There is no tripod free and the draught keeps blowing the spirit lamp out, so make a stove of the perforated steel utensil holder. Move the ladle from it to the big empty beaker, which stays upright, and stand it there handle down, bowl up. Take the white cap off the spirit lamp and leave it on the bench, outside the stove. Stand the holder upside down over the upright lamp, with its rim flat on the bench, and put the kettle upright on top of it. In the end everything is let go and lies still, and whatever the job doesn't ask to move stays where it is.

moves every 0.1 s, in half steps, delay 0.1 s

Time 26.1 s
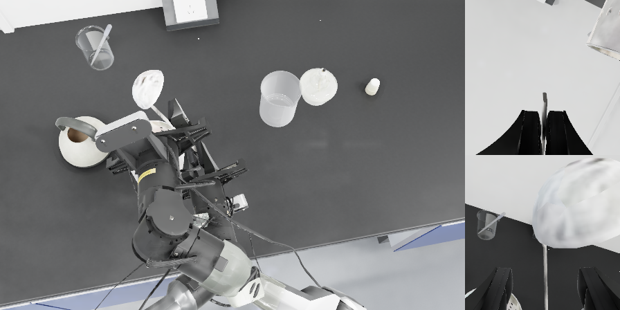C567 R473656331486536592590466528045 L484688330474511596410533472003

R499494504
R500494502
R500494500
R500494500500498502460
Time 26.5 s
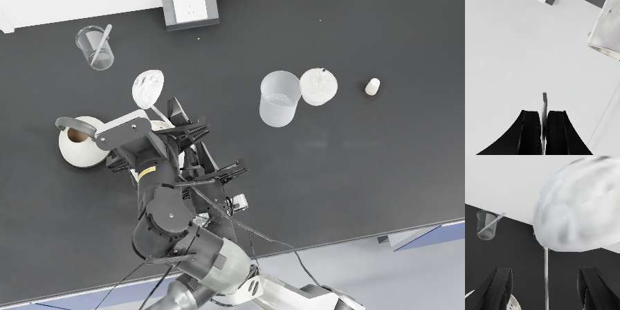C567 R473656331485536592590466528045 L484688330474511596410533472003

R500494500500498502460
R500494500500498502471
R500496500500500500490
hold
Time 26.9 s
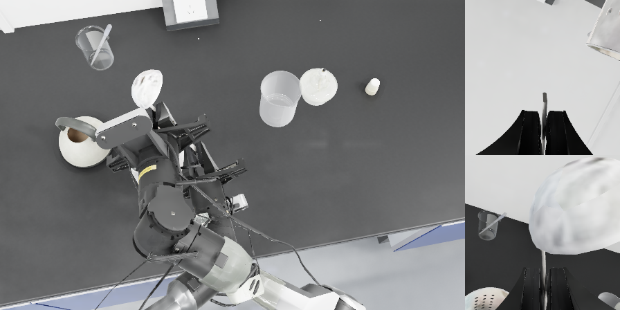C567 R473656331485537592590466529002 L484688330474511596410534472003

hold
hold
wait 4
L500502498498500500540
L500502498498500500540
